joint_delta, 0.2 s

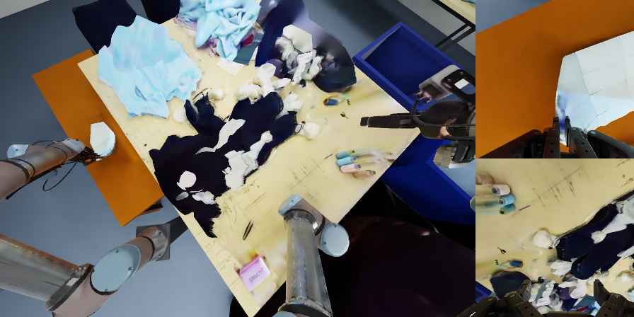R joints 44 -127 110 -94 -70 -42, 374 -450 704, 49 0 -87, -1 100 -1, 88. L joints 128 -31 81 -137 -109 119, 521 858 107, 15 -29 -94, 98 20 10, 10. Camera 215 -16 1033, 23 -7 -97, -9 -99 5

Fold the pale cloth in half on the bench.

L521393703394466438490
